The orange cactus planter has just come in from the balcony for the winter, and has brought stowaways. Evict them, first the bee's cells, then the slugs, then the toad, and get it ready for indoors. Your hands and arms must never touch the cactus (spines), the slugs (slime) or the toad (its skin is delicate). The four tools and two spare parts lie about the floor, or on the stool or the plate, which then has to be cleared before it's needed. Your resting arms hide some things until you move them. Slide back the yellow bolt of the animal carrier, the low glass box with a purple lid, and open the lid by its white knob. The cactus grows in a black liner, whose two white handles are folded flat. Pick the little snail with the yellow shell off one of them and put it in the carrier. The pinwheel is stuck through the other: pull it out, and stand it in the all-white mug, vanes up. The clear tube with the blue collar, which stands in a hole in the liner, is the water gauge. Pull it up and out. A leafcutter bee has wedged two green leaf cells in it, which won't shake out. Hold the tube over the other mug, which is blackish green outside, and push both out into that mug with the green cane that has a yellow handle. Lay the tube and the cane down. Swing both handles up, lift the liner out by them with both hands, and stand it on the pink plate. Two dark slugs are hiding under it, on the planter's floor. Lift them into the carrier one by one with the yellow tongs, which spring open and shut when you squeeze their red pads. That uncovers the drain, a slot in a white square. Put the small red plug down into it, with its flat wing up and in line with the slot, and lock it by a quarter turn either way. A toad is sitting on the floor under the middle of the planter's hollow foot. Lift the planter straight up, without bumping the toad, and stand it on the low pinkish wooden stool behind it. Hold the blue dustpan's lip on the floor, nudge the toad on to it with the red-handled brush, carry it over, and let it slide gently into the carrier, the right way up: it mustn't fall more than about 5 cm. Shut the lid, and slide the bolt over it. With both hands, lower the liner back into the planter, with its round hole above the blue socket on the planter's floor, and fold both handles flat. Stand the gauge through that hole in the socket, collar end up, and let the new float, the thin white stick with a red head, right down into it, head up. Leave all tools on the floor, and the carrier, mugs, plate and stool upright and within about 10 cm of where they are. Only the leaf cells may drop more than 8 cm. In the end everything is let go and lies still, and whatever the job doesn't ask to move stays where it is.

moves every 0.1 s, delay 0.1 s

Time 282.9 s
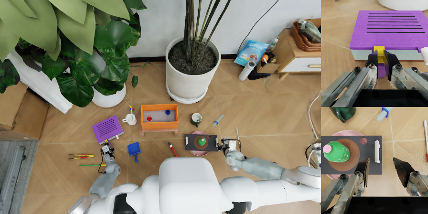C566 R607835326500588548600503495044e654704249 L384861335461548578590500544010e400757218

L497500508e504505501
L499500503e504504498
L500499501501500500529
L500499500501500500529
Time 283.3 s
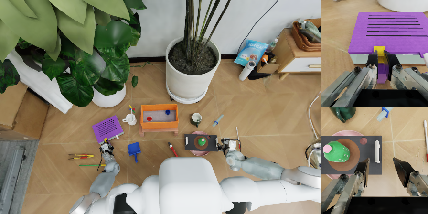C566 R607835326500588548600503495044e654704249 L383861337461548579590500544014e401758219

L500500500500500500523
L499501499500500500508
L499500499
hold
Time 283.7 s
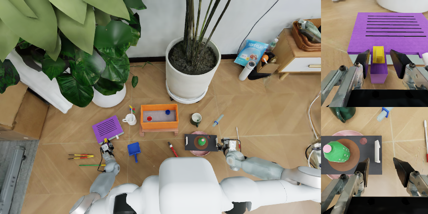C566 R607835326500588548600503495044e654704249 L383861337461548579590500544037e400756218

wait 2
L506480488
L511461476
L512470484
L509489497
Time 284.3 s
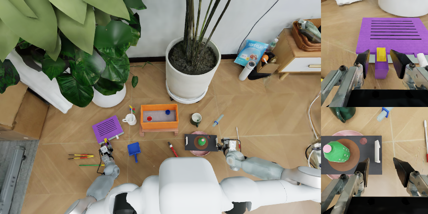C566 R607835326500588548600503495044e654704249 L385852330461548579590500544037e396751214

L503499501
hold
hold
L508488504499499498507
L517476508497498496507
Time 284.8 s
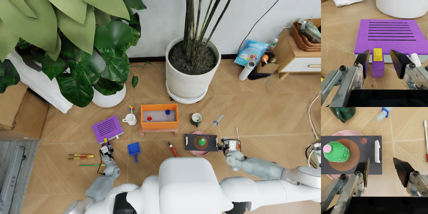C566 R607835326500588548600503495044e654704249 L386851330460549578589500546038e395748214

L524467513498499495505
L519476510500500496500
L518479508499500496500
L519477507497499496500
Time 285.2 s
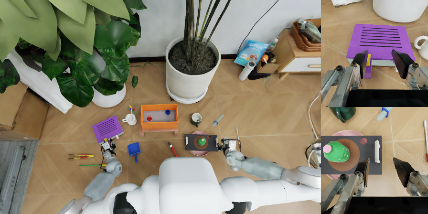C566 R607835326500588548600503495044e654704249 L393842333462554575588496547043e391744215

L524467513498499495500
L518477510499500496500
L517476511500500496500
L518475509498499495500e498498501
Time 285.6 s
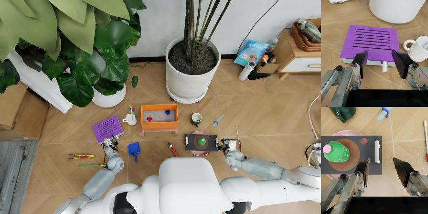C566 R607835326500588548600503495044e654704249 L400833336464559573587492549043e389741216

L524466514499499495500e499499502
L516475510500499497500
L518477510499500496500
L518475510497500496500
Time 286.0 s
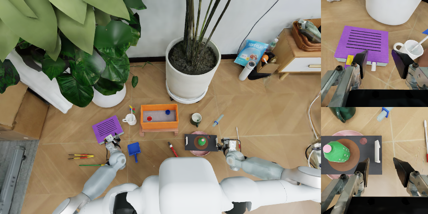C566 R607835326500588548600503495044e654704249 L407824339466563570585489551043e389740217

L523465515498501495500
L516475510499501497500
L517476510499501497500
L521476509497501496500
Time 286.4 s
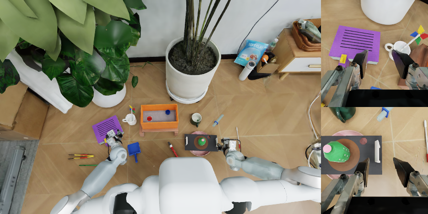C566 R607835326500588548600503495044e654704249 L414815342470568567585486551043e388740220

L526468513498502495500
L518477510500501497500
L521481508499501497500e507516508
L529484505497502496500
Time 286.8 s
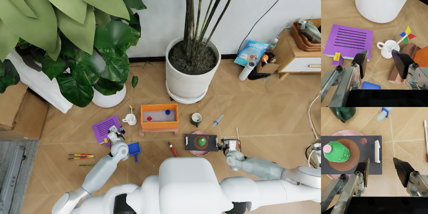C566 R607835326500588548600503495044e654704249 L422806345474572565585484551043e389743225

L536478509498502495500
L524485506499501497500
L526490504499503497500
L532494501497503497500
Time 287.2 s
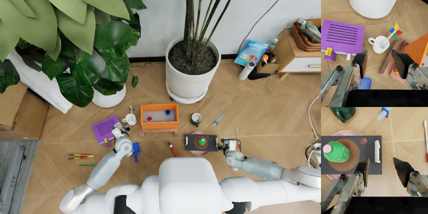C566 R607835326500588548600503495044e654704249 L433801347479575563585482550043e393751230

L540491502497504496500
L528493503498503497500
L526496502498503498500
L532499500497504498500
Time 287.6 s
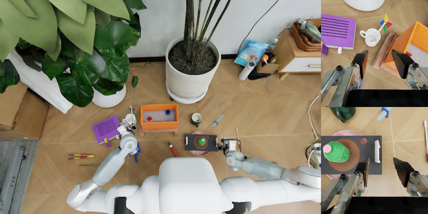C566 R607835326500588548600503495044e654704249 L445798348485578560586481547043e398757236

L540499499497505497500
L528498500499504498500
L528498500498504498500e505503518
L532499499497504498500e508504523
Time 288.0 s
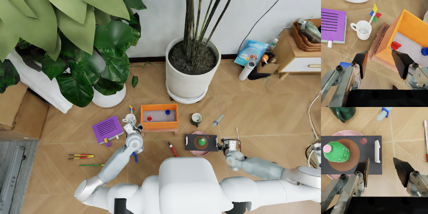C566 R607835326500588548600503495044e654704249 L457798347491581558588479543043e403762243

L539498500498505498500
L527500500498504499500
L526500499498504499500
L530500499498504499500e497489532
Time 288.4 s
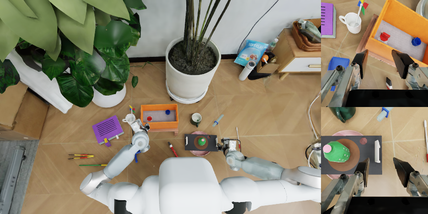C566 R607835326500588548600503495044e654704249 L469798347495583556590479539043e406763252

L539500499498506499500e489474546
L523499501499505501500
L524500500499505502500
L531502499499505501500
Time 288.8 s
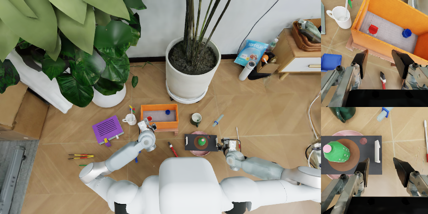C566 R607835326500588548600503495044e654704249 L482798346500584554592478534043e405757265

L535501499499507502500
L524501499499504501500e504482531
L523502499500504501500
L530506497499506501500
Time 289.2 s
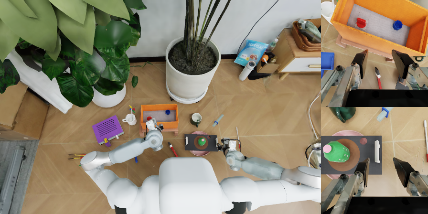C566 R607835326500588548600503495044e654704249 L493798346503585553594480528043e407751278

L537508494498507501500e518493530
L523505497499504501500e511488524
L521508496500504501500
L526514493499505501500
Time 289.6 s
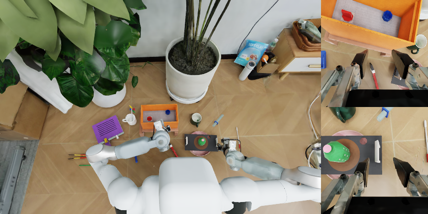C566 R607835326500588548600503495044e654704249 L504801344506586551596481521043e413750287

L533517489498506501500
L521513493499504501500e513495516
L518515492500504502500e511492516
L520518492501505503500
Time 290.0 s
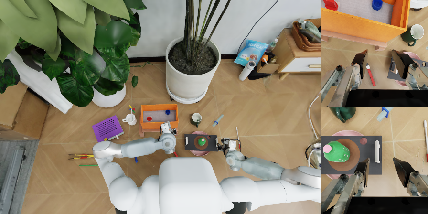C566 R607835326500588548600503495044e654704249 L514806341508586550597482515043e420751291

L527524486500506503500
L518517490500504502500
L517518489499504502500e514497511
L520521489500505502500e517496514
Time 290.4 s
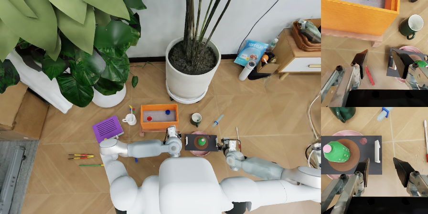C566 R607835326500588548600503495044e654704249 L523813336509586549598484509043e426753295

L524525487501506503500
L515518491501504502500
L517518490500504502500
L520521489500505502500e522502508
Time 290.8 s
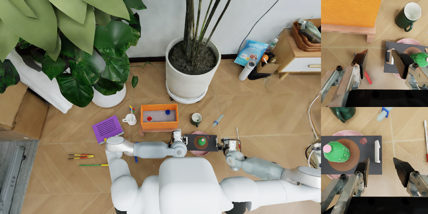C566 R607835326500588548600503495044e654704249 L531821333510586550599487502043e433753299

L524525485500506503500e525502509
L514518491500504503500
L513514494500503502500
L512513494500502501500
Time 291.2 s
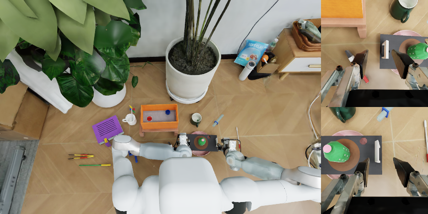C566 R607835326500588548600503495044e654704249 L538828328511586549599490496043e441755301

L512514492500503501500
L509512494e512499504
L507509495500502501500e511497506
L506506498
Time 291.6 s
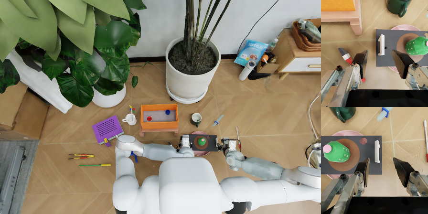C566 R607835326500588548600503495044e654704249 L543832325512587548599491493043e445756301

L505505499501501501500
L505505498501501501500
L505506497
L504507497500501501500
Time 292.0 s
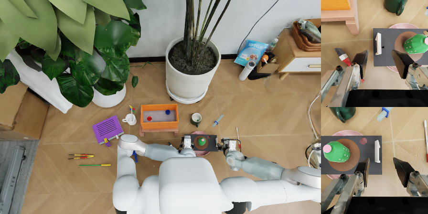C566 R607835326500588548600503495044e654704249 L545834325512586549599491491043e447756302

L502505498
L501502499
Le502497503
hold
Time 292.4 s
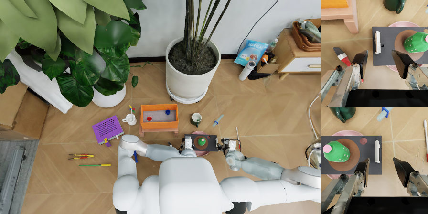C566 R607835326500588548600503495044e654704249 L546835324512587549599492491043e448756302

hold
hold
hold
R499513505 L501514507
R498527511 L502528513500501501500
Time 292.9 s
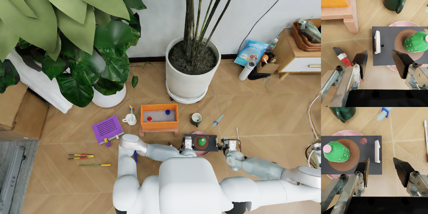C566 R606837327500588548600503495044e654707250 L547836325513586549599491490043e449756302

R498532512 L499533514
R500529511 L500531513
R500528511 L501530513e504514488
R501523510 L500525511e503514488
